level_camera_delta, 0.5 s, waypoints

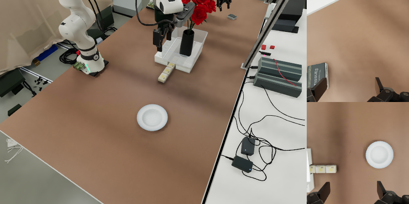R 37 446 622, 2 100 -2, -48 -1 -88, 88. L 658 778 1617, 25 85 -46, -90 3 -44, 88. Camera 872, -2 81 58, 100 2 0

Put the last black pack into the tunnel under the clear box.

R500500500500500500499 L578527554493477501501
